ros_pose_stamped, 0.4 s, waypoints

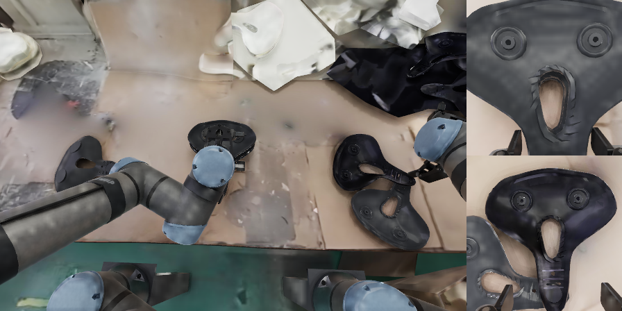R 361 -517 148, 13 12 -98, 91 -42 7, 86. L 364 37 98, 41 5 -91, 0 -100 -6, 70. Camera 72 -33 753, 45 4 -89, 3 -100 -3
right_pose: {position: {x: 0.3614, y: -0.5171, z: 0.1476}, orientation: {x: -0.838, y: -0.538, z: -0.088, w: 0.017}}
right_gripper: {position: 0.0856}
left_pose: {position: {x: 0.3639, y: 0.0372, z: 0.0983}, orientation: {x: -0.977, y: 0.006, z: -0.209, w: 0.029}}
left_gripper: {position: 0.0703}

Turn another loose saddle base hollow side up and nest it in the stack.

right_pose: {position: {x: 0.3611, y: -0.5171, z: 0.1471}, orientation: {x: -0.837, y: -0.539, z: -0.089, w: 0.016}}
right_gripper: {position: 0.0860}
left_pose: {position: {x: 0.3639, y: 0.0398, z: 0.0840}, orientation: {x: -0.979, y: 0.006, z: -0.205, w: 0.023}}
left_gripper: {position: 0.0298}
